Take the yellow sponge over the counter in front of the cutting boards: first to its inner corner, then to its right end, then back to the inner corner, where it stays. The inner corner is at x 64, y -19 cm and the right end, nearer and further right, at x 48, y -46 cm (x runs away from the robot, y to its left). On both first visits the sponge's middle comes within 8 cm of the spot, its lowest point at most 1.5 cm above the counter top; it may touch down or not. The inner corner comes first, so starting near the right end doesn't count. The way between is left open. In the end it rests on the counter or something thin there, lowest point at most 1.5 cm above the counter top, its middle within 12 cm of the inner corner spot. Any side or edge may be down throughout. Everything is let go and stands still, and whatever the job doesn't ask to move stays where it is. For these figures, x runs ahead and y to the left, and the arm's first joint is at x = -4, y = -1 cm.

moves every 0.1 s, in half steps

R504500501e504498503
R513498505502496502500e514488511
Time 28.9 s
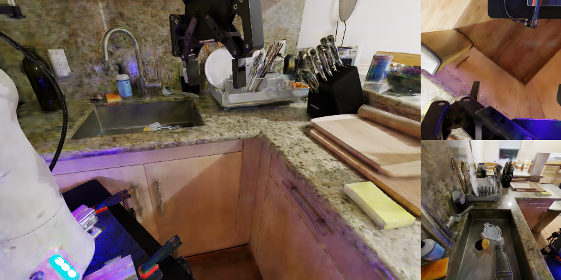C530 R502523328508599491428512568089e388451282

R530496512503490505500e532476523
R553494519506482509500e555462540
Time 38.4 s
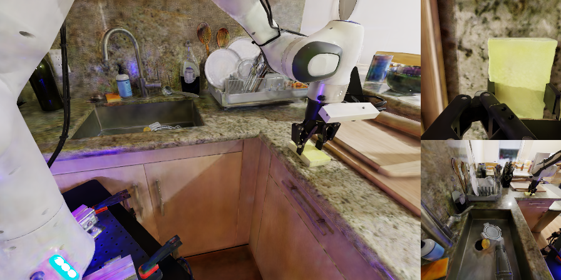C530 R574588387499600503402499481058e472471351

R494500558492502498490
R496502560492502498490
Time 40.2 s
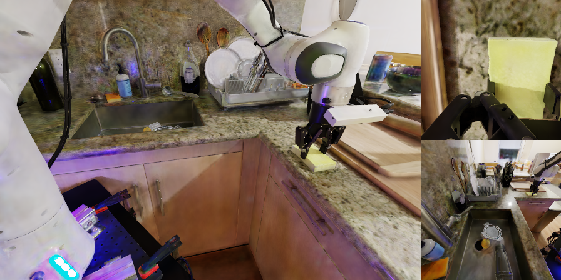C530 R576589378499600501402500481058e473470349

R515498397
R517498397
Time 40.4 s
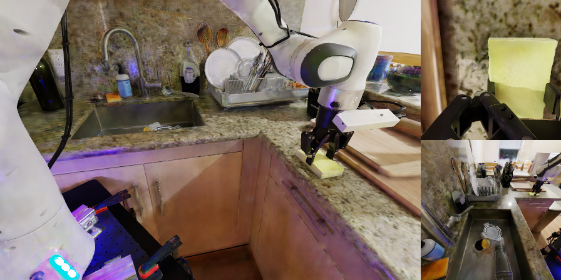C530 R577589370499600501402500481058e473469346

R517498397
R517498397
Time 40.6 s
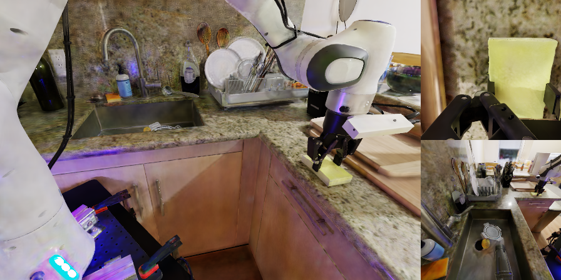C530 R579589363499600501402500480058e474468344

R517498397
R519498400
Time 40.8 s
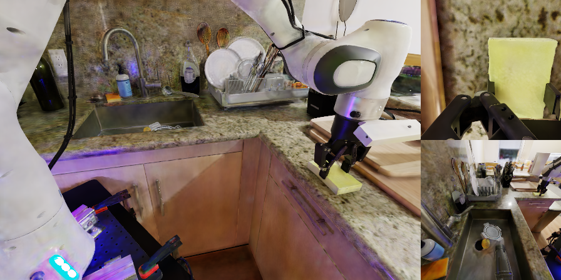C530 R580589356499600501402500480058e475468342

R519498400
R519498400
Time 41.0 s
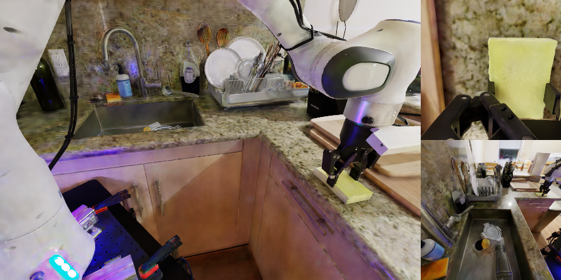C530 R581589348499600500402499480058e476467339

R520498402
R519498410
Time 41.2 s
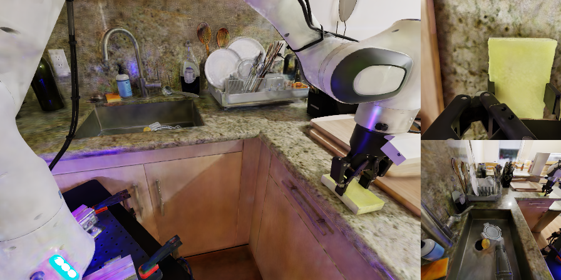C530 R583589341499600500402499480058e477467337

R519498418
R509498469
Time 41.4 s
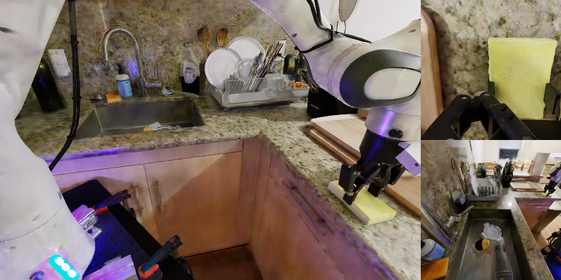C530 R584589335499600500402499480058e478467335

R501498516
R493498562
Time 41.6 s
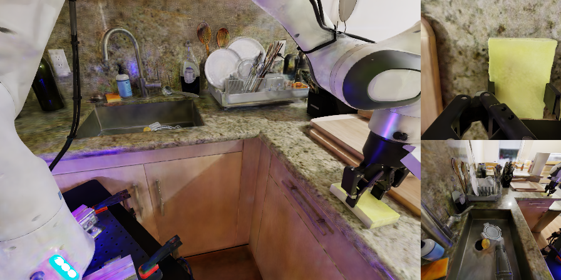C530 R584589335499600500402499480058e478467335

R487498591
R483498601
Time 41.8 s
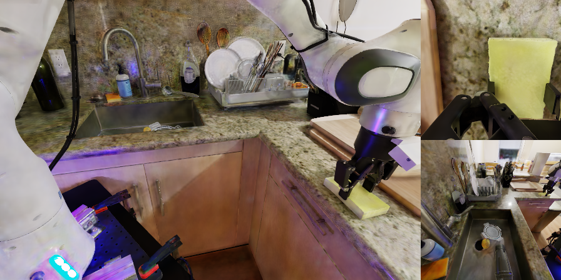C530 R583589342499600501402499478058e477467337

R483498603
R484498597498506500490
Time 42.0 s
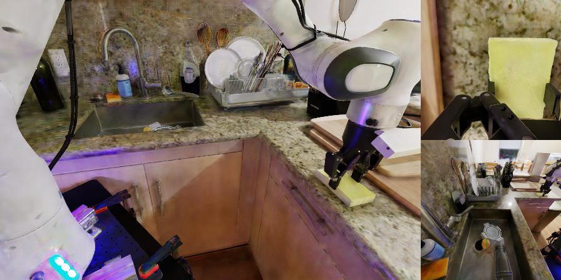C530 R581589350499600501402500478058e476467340

R485498593498506500490
R485498591498506500490
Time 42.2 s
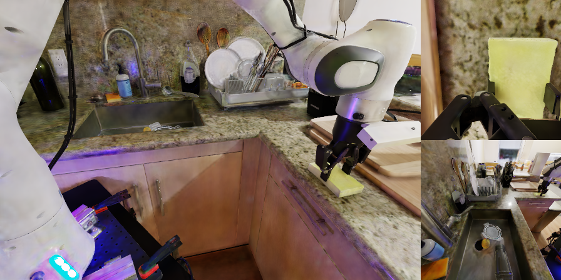C530 R579589357499600501402499478058e475467342

R487498591498506500490
R489498592496506499490
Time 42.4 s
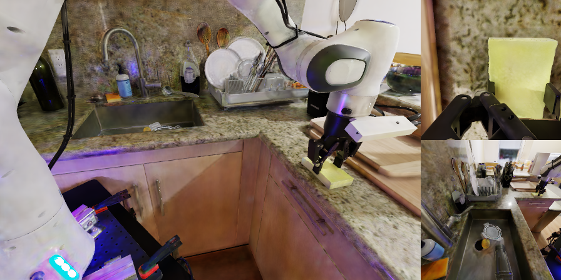C530 R577589364499600502402499478058e473467344

R491498592496506499490
R493498593496506499490
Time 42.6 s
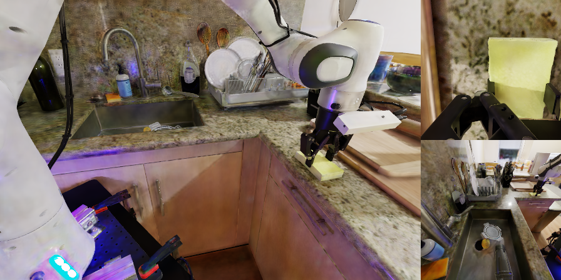C530 R575588372499600502402500478058e472467346

R495500591494504499490
R498502589494504499490
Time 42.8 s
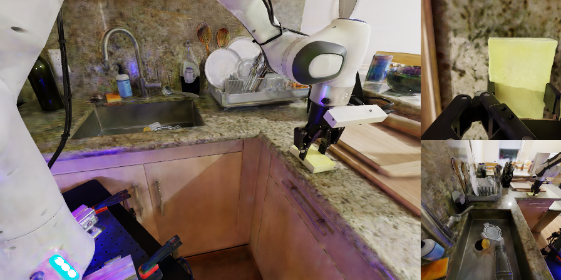C530 R573588379500600503402500478058e471467348

R498506589494504501490
R498508589492504500490
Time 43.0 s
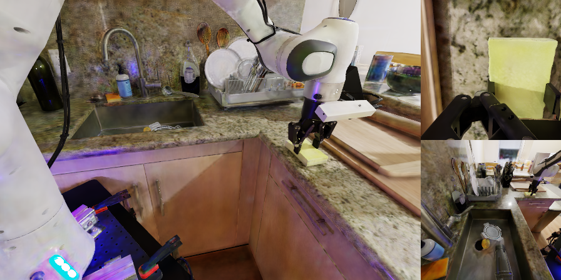C530 R572587387500600504402501478058e470468350

R498510585491504502490
R500510578491504502490
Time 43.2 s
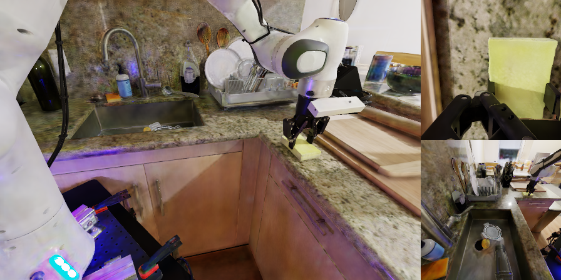C530 R570587394500600504402501478058e470469352

R504510566491504502490
R507510553490506500490
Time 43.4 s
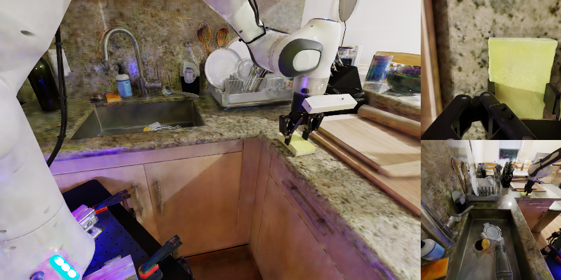C530 R569587399500600504402501478058e469471354

R508508539490506500490
R510510531490504500490
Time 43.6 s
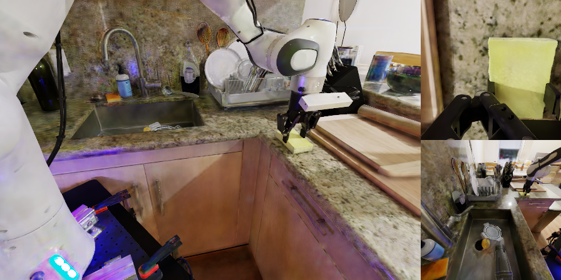C530 R569587403500600504402501479058e469472356

R509510524489504502490
R510510520491504502490
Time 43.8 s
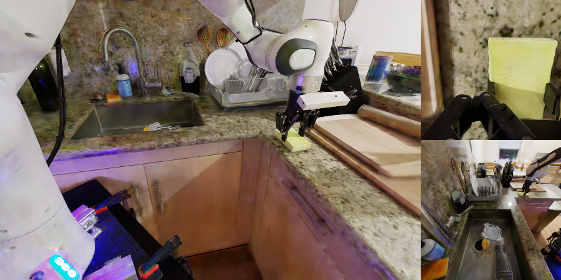C530 R569587405500600504402501479058e469472356

R509510516491504502490
R509510516492504500490
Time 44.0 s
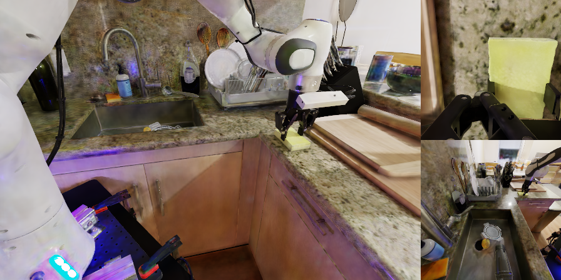C530 R569588406500600504402501479058e469473357

R507510516490504500490
R507510516490504500490
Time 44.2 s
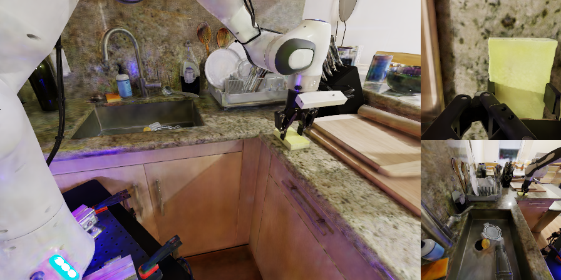C530 R568588408500600504402501479058e469473357

R508510512490504500490
R509510504489504502490
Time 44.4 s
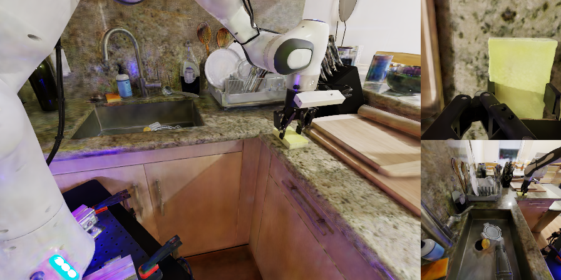C530 R568588409500600504402501479058e469474358

R511510498491504502490
R511508496492504500490
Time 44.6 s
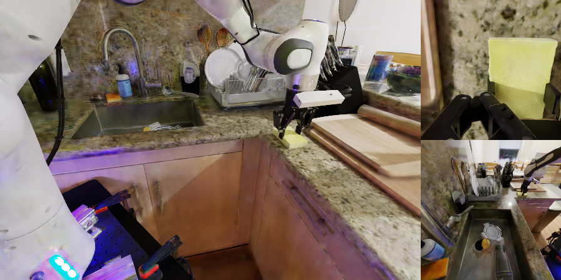C530 R568588409500600504402501479058e469474358

R513508495492504500490
R511508494492504500490
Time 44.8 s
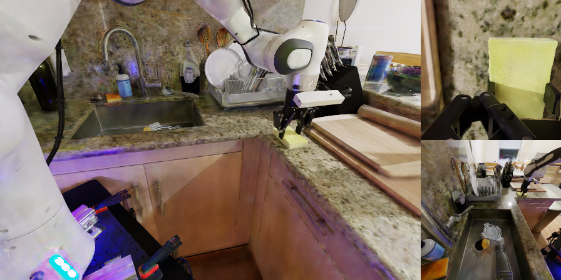C530 R568588409500600503402500480058e469474358

R511508496492502500490
R511506498494502501490
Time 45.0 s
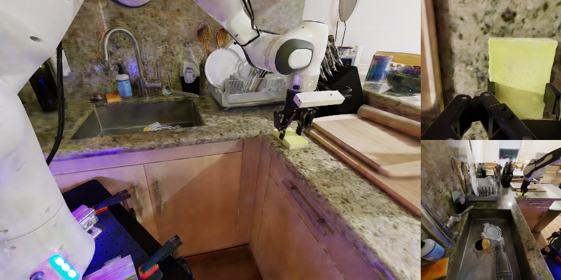C530 R569589409499600501402500480058e470476359

R509502498
R506500499
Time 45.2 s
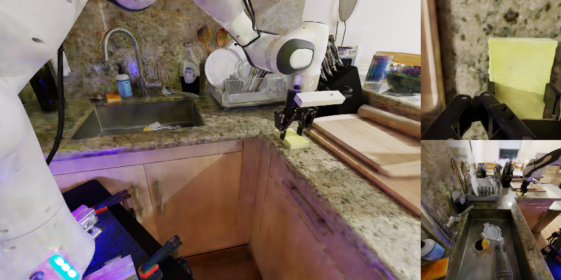C530 R569589409499600500402499481058e470477359

hold
hold
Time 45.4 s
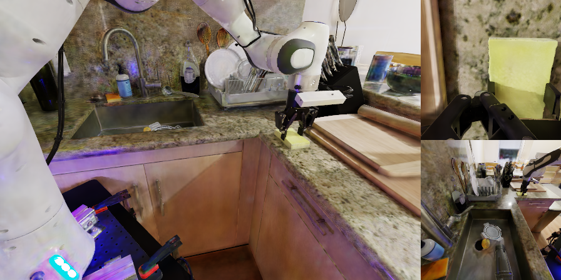C530 R570589409500600500402499481058e471477359

hold
hold
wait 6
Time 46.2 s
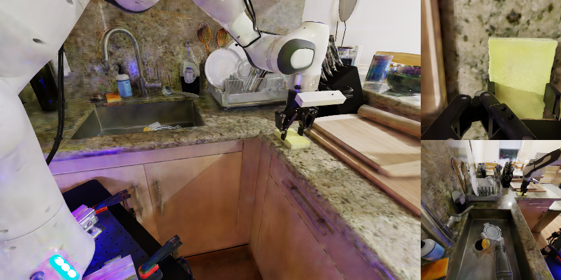C530 R570589409500600500402499481058e471477359

R496498499500500500531
R496498499500500500531
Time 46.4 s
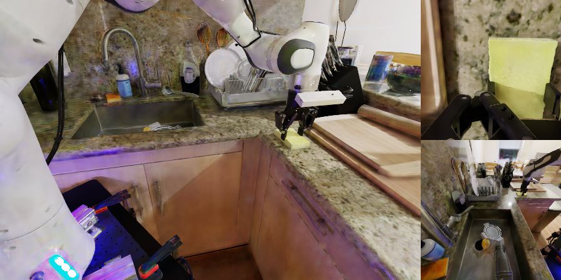C530 R570589409500600500402499481062e471477359

R496496499500500500531
R496496499500500500523
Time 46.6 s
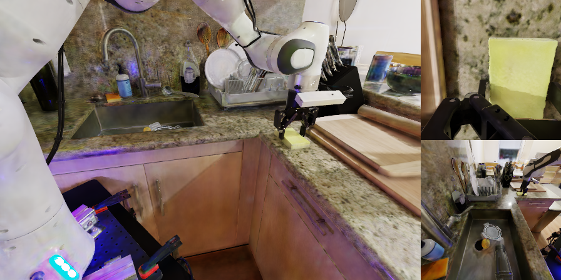C530 R570589409500600500402499481080e471477359

R496460499500500500514
R496424499500500500505
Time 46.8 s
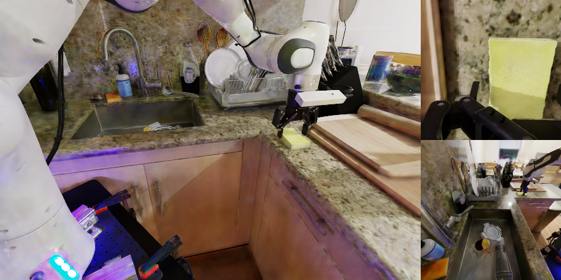C530 R570588409499600499402499481089e470476359

R496384499
R498356502
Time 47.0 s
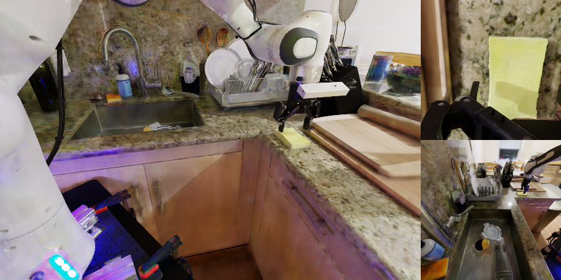C530 R570580408499600499402499480089e469474357

R498388502
R495432503
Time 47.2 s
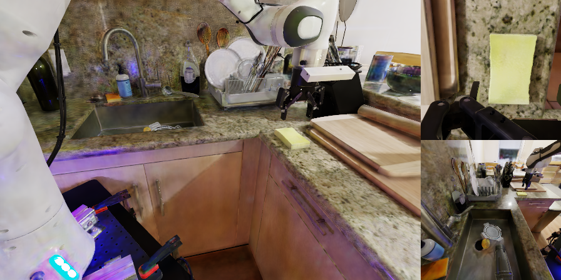C530 R570570408499600500402499481089e468470356

R495476503
R497502504
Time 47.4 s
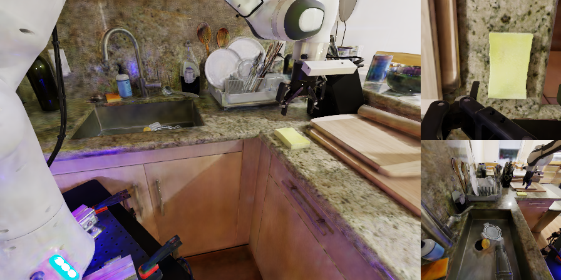C530 R570568408499600500402499481089e467469355

R497508504
R499508504
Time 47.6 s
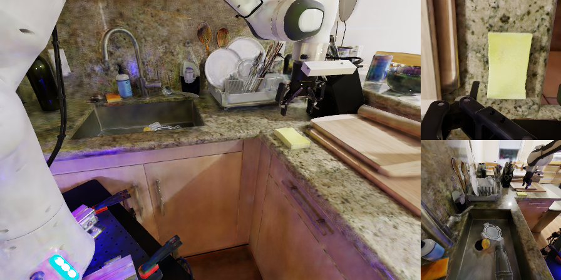C530 R569568408499600500402499481089e467469355

R500506502
R502504500
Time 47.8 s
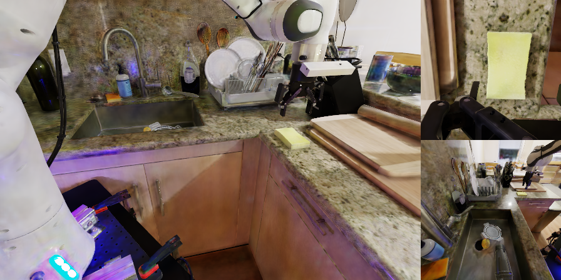C530 R569569409499600500402499481089e467469355

hold
R504500501
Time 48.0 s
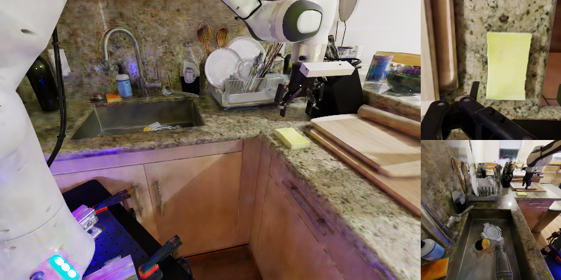C530 R569569409499600499402499481089e467469356

R504498501
R504498501
hold
R502498502
R502498502
R501498504
R502498502
R502498502
R504498503
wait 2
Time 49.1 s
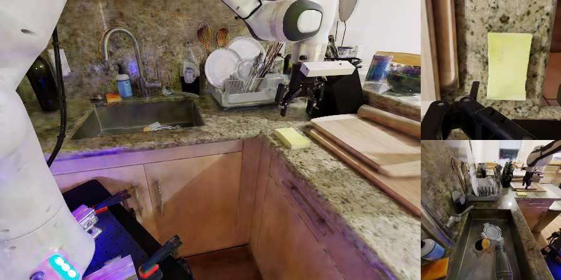C530 R569569408499600499402499481089e467469356

hold
hold
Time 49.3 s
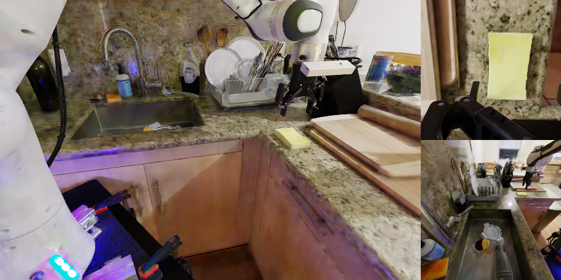C530 R569569409500600499402499481089e467469356

hold
hold
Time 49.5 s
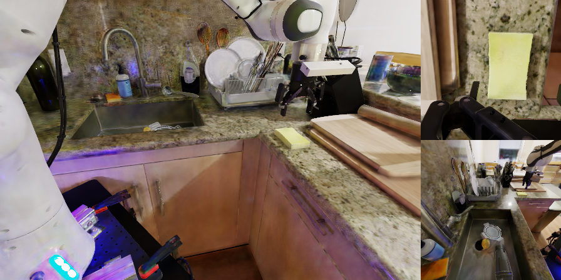C530 R570569409500600499402500481089e467469356

done
